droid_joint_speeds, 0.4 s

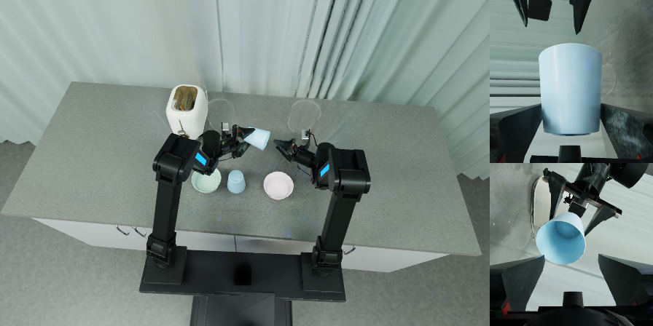R joints -2 117 41 67 -61 64, 412 -110 203, 50 86 -9, -22 22 95, 66. L joints -18 127 57 62 38 -87, 463 -11 183, 55 -82 -13, -13 8 -99, 64. Camera -155 -8 1072, 49 2 -87, 5 -100 0

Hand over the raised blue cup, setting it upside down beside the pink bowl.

[-0.35, -0.22, -0.07, -0.43, -0.25, -0.38, 0.00, -0.15, -0.22, 0.08, -0.45, -0.23, 0.22, 0.40]
